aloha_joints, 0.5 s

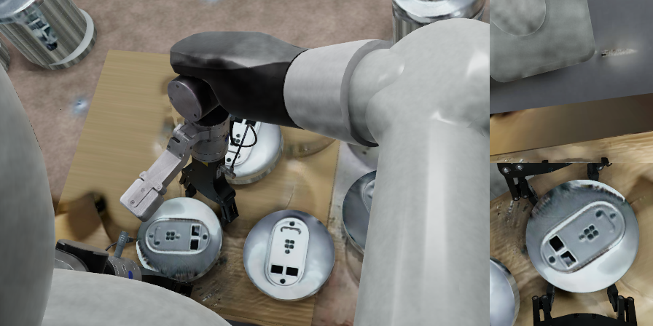R joints 80 2 -121 -65 24 -5 56, 328 64 14, -28 18 -94, 53 85 0, 69. L joints -58 43 115 -127 66 2 -73, 201 115 15, 23 -4 -97, 20 98 1, 69. Camera 31 -196 869, 39 22 -89, 15 -97 -18
[-1.010, 0.755, 2.006, -2.216, 1.157, 0.028, -1.266, 0.99, 1.398, 0.042, -2.105, -1.128, 0.417, -0.080, 0.981, 1.00]

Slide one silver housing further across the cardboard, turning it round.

[-1.085, 0.737, 2.055, -2.232, 1.127, 0.067, -1.257, 0.83, 1.374, 0.061, -2.050, -1.152, 0.368, -0.054, 1.010, 0.87]
